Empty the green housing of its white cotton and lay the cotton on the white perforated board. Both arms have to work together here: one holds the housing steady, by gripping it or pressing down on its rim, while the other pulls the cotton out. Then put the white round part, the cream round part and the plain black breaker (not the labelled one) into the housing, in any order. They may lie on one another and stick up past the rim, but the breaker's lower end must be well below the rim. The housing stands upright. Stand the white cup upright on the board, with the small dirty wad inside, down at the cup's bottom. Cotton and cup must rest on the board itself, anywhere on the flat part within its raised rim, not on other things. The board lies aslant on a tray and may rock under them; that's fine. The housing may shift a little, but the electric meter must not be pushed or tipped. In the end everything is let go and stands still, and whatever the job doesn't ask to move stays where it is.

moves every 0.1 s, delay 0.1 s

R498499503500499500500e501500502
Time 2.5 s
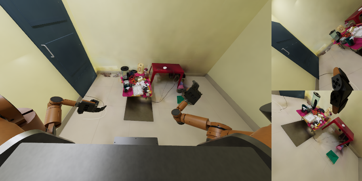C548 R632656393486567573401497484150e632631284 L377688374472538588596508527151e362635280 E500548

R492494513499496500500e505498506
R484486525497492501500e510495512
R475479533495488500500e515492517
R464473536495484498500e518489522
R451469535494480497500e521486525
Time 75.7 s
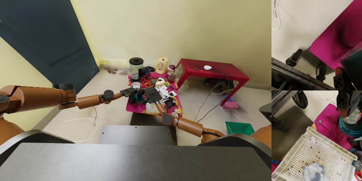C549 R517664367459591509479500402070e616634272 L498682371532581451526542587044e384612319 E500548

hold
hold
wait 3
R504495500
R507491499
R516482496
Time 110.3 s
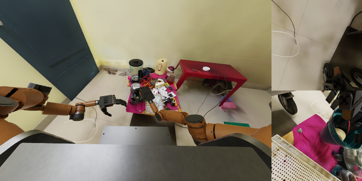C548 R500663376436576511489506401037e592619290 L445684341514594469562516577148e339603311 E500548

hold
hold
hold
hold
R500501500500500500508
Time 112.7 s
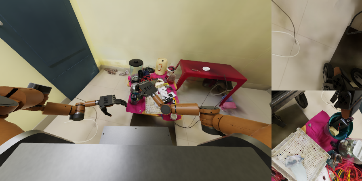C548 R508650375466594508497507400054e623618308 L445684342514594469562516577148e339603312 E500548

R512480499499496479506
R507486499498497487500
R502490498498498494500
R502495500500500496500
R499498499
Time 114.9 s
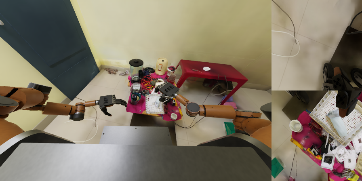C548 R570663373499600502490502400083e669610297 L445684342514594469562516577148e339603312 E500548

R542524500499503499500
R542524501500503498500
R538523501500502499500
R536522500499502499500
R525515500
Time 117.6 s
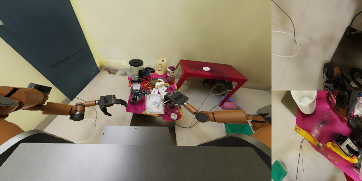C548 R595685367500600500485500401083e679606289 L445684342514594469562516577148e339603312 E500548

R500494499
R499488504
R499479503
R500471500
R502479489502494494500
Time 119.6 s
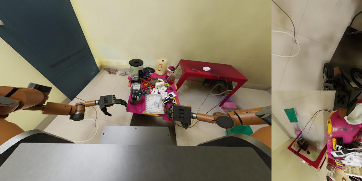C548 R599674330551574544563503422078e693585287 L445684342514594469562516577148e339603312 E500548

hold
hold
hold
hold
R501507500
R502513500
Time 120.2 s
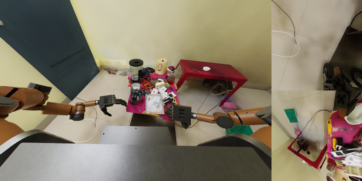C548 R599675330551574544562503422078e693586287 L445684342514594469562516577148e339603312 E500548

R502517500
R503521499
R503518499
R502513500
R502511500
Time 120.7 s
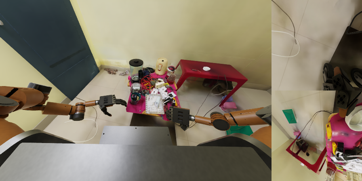C548 R600685330551574544562503422078e691589288 L445684342514594469562516577148e339603312 E500548

R502511500e498507497
R501508500500500499489e499506497
R500504501500501499489
R499502502499501500475
R498500503499500501476
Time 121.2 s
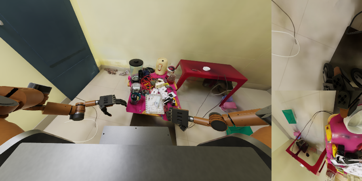C548 R601688330552574543562502422058e690591287 L445684342514594469562516577148e339603312 E500548

R499499502
hold
R500493500
R500486500
R500477500
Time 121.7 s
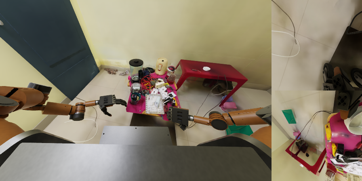C548 R600685331551574543562503422044e691590288 L445684342514594469562516577148e339603312 E500548

R500469500
R501475500
R500481500
R500491500e504499492
Re501503493
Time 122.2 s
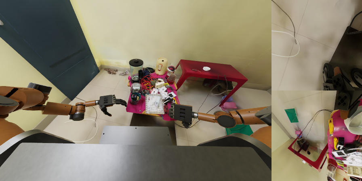C548 R600673331551574543562503422044e694584285 L445684342514594469562516577148e339603312 E500548

hold
hold
hold
R495499499500498500500
R490499499499495501500
R478497498498490504500
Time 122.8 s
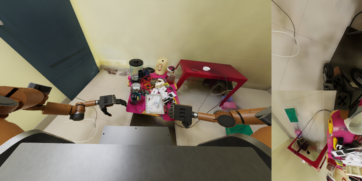C548 R598673330549576543565502424044e693583289 L445684342514594469562516577148e339603312 E500548

R468494500498486505500
R459491501499481506500
R452490500499478507500
R452492502499479507500
R452493502499481507500
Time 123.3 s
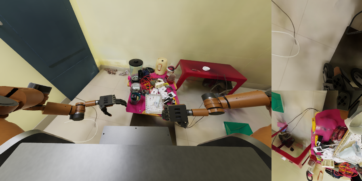C548 R575670327522584549586507450044e681578311 L445684342514594469562516577148e339603312 E500548

R453497501500483505500
R453501501502484504500
R454505499503487503500
R456508500504489502500
R457511499504491501500
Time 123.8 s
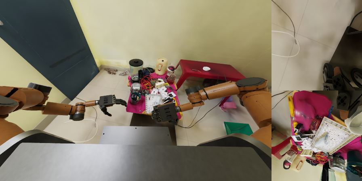C548 R550671327501584555596515475044e658579328 L445684342514594469562516577148e339603312 E500548

R458512500506493501500
R459513500506494501500 L505502498
R460514500506494500500 L510503496500500501500
R459514501507494500500 L520505493501499502500
R459514500506494500500 L527506491501498502500
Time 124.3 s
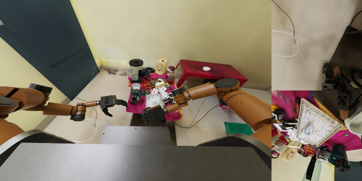C548 R527679329494576565598517489044e636586332 L450686340512595471561516578148e341606310 E500548

R465518500505495500500 L530506489501497501500
R470521501505495500500 L531507489502497501500
R481525500503497499500 L530507488
R492528501 L531506489501498501500e518519487
R497528501 L530507490502497502500
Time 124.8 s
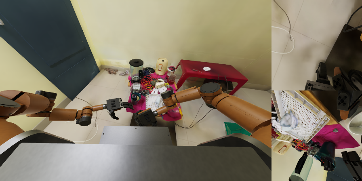C548 R514691330490572569598517497044e619593329 L466690335510596475557515581148e349616304 E500548

R500528501 L530506489
R501523503 L527507497500498500500
R501518504e485508492 L524508504
R501514506e486505494 L519507508
R501511506 L515506512
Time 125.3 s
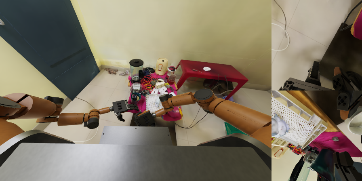C548 R514702332490572569598517497044e612600324 L479694334511596475554515583148e360622300 E500548

R500505503 L511505512
L509504510
L505502505
hold
hold
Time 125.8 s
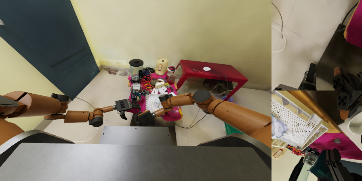C548 R514703333490572569599517497044e611601323 L483696338511596476554515583148e367621304 E500548

hold
R500500501501499501500 L496505505505501501500
R499500502 L493509509509503501500
R499501502 L496511511510503501500
R499500502 L499512513510503501500
R499499502 L500511512509504500500
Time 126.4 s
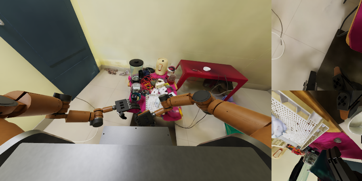C548 R514703334489571569598518497044e610601323 L481700343509599490558503582148e371620305 E500548

R499499503 L500510512509504500500
R499500503 L501508509504503501500
R498500502 L501506505501502501500
R499499501 L501504503
L500504500
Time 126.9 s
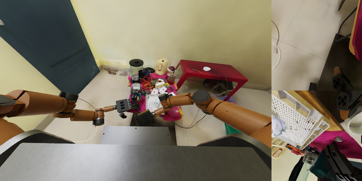C548 R514703335489571569598518497044e609601322 L481704347508600497562497579148e379620307 E500548

L500503499500501500500
L500501498499502500500
L500501497500503500500
L500501498501504500500
L500500498500504500500
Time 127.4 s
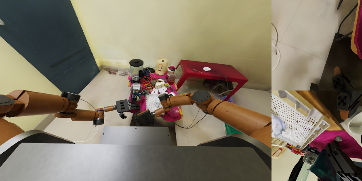C548 R514703335489571569598518498044e609601323 L481705346508600497565497576149e384619307 E500548

L500500499500504500500
L500501499500505500500
L501500499500505500500
Le511497501
Le499498503
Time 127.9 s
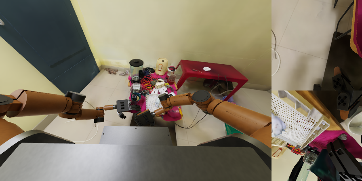C548 R514703335489571570598518498044e609601323 L481705346508600496570497571149e392618307 E500548

hold
hold
hold
hold
hold
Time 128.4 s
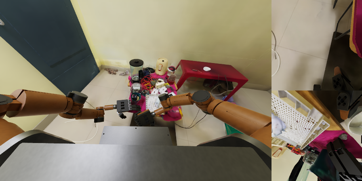C548 R514703335489571570598518498044e609601323 L481705346508600496571498571149e392617307 E500548

hold
hold
L501500500
L502500500500502500500
L501500499500504500500
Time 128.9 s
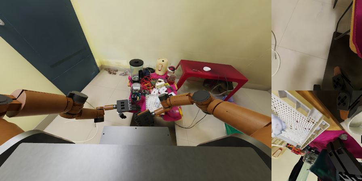C548 R514703335489571570598518498044e609601323 L481705346507600496571498570149e393617308 E500548

L500501499500504500500e502505503
L501501499500504499500
L500502501501504500500
L500502499501505500500e506504503
L501501498500505500500
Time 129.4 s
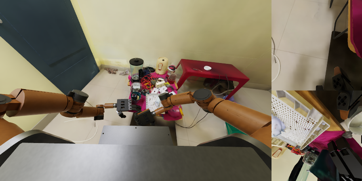C548 R518699337490571570598518497044e615598326 L485701348507600495577497564149e397615313 E500548

L500502498500504500500
R500497500 L501500498500504499500e499504505
L500502499
R500498500 L500501499500502501500
R500497500
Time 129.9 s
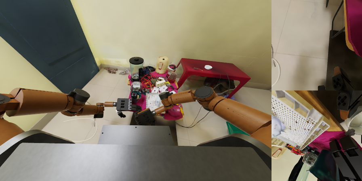C548 R512698335489571570598518497044e611598326 L480699344507600495581497559149e393615312 E500548

R500497500 Le504500497
hold
hold
hold
hold
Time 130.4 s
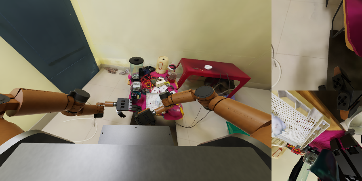C548 R512697335489571570598518497044e611597327 L480699344507600495581498558148e394615312 E500548

hold
hold
hold
L500498499500499500500
L500495498501498500500
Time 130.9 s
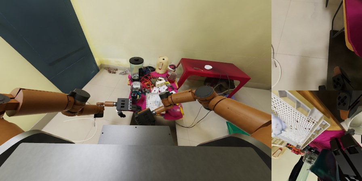C548 R512698335489571570598518497044e611597327 L480699344507600495581498559148e394615312 E500548

L501494504502499500500
L502495509503500500500
R500504501 L502500511503500500500
R500504500 L502502510502500500500
R500503500 L501505507502500500500
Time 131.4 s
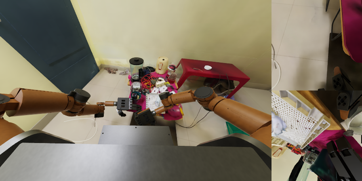C548 R512699335489571570598518497044e611598326 L481699348507600499580495559148e395615311 E500548

L501506504502499500500e498504503
L501506501
R500499499 L500504498
R500500500 L500503497
R500501500 L499502496
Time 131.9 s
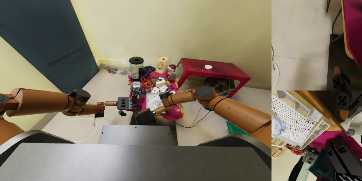C547 R516695337489571570598518498044e615595329 L485697351507600502579494561148e398612313 E500548

L499502495
L499502495e481494515
L499501495e477492518
L497500494
L499500496
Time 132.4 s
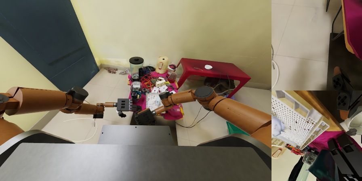C547 R516695337489571569598518498044e615595329 L485697347507600502580494560149e392610317 E500548

L499500497
L499500498
hold
hold
hold
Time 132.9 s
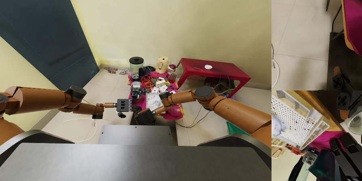C547 R516695337489571570598518498044e615595329 L484697346507600501580494560149e387608320 E500548

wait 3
L497495501
L494490503
R499497494 L484484504499499500500
R498494489 L477478502498498501500
R498482490 L468477501495495502500
R499472493 L465476497493493501500
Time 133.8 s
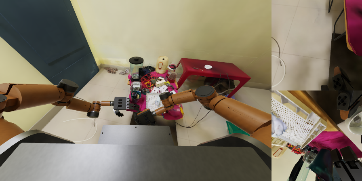C547 R516692334489571570598518498044e618593331 L477689347506600499578496562148e374602326 E500548

R505466500499503500500 L460478499494493501500
R512462506498506500500 L458480498494493501500
R519463512497508499500 L457481498495493501500
R524465514496510499500 L456482497495494501500
R528470518496512499500 L458483496496494501500
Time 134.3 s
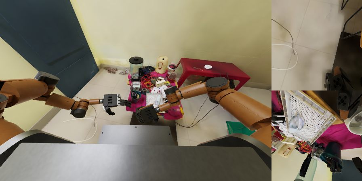C547 R522674336497574567598516487044e631582337 L455677345505599488569505572148e349589327 E500548

R532477522496512498500 L462485497497494501500
R534487525496512499500 L473490498497496501500
R535496528496513499500 L483494499498498501500
R535501527496513498500 L492497499
R535502527496512499500
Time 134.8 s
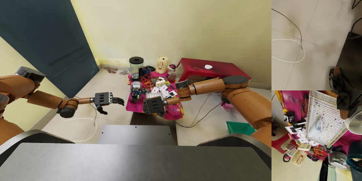C548 R542666350516580558591510460044e651577335 L440670343505598483564510576148e336580324 E500548

R526509520497508499500
R516516513498505499500e504504497
R508518506
R504519502
R501514500
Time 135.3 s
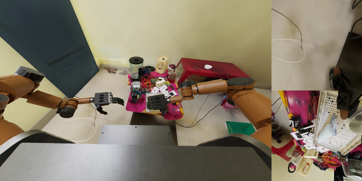C548 R551672356522581554587508452044e656578333 L440670343505598483564510576148e336580324 E500548

R501508500
R501507500
R501507500
R500504500
hold
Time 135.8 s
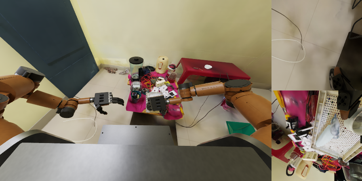C548 R551676357522582553587508452043e655582332 L440670343505598483564510576148e336580324 E500548

hold
hold
hold
R500500500500500500506
R500500500500500500506
hold
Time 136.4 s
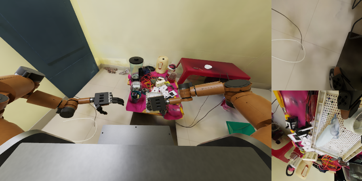C548 R551677357522582553587508452049e655582332 L440670343505598483564510576148e336580324 E500548

hold
hold
hold
R500500500500500500508
R500500499500500500508
R501500499500500500509
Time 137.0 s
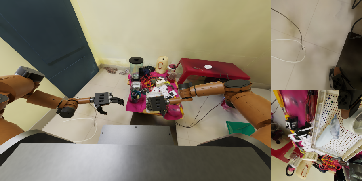C548 R551676356522582554587508452057e655582332 L440670343505598483564510576148e336580324 E500548

R501501500500500500507
R501500499500500500508
R502499498500500500506
R501495499
R500491498
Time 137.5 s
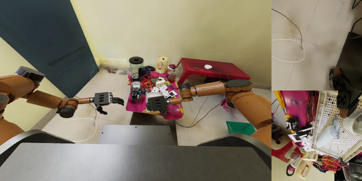C548 R551676356522582553587508452070e656581332 L440670343505598483564510576148e336580324 E500548

R499484497500500500505
R498479496500500500505
R500475492499500501500
R502472488498500502500
R510477480494501504505
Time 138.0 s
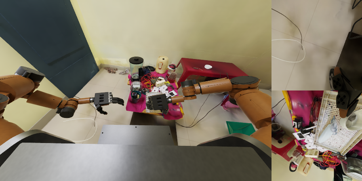C548 R551664352521583552587508452075e661574331 L440670343505598483564510576148e336580324 E500548

R518482472490501505505
R521484470489501506500
R521485470489502506500
R520488471489502505500
R519488473490501505500
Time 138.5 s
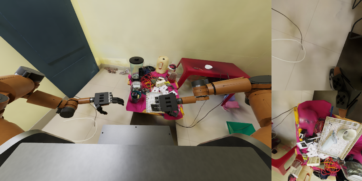C548 R560655337513593534585507448080e673570326 L440670343505598483564510576148e336580324 E500548

R514491481493501504500e521501482
R508495490496501502500e515505485
R504498495
hold
hold
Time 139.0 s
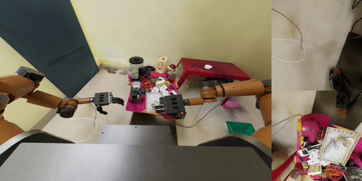C548 R565652329509596525584506447080e681569319 L440670343505598483564510576148e336580324 E500548

hold
hold
hold
hold
hold
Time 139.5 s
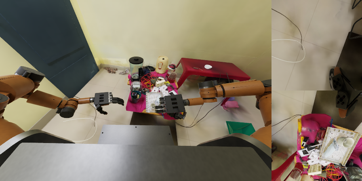C548 R565652329509596525584506447080e681569319 L440670343505598483564510576148e336580324 E500548

hold
hold
hold
hold
hold
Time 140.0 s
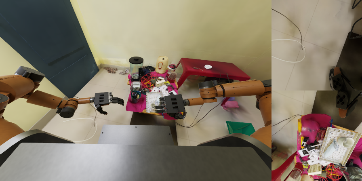C548 R565652329509596525584506447080e681569319 L440670343505598483564510576148e336580324 E500548

hold
hold
hold
hold
hold
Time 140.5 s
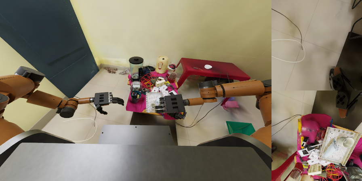C548 R565652329509596525584506447080e681569319 L440670343505598483564510576148e336580324 E500548

done
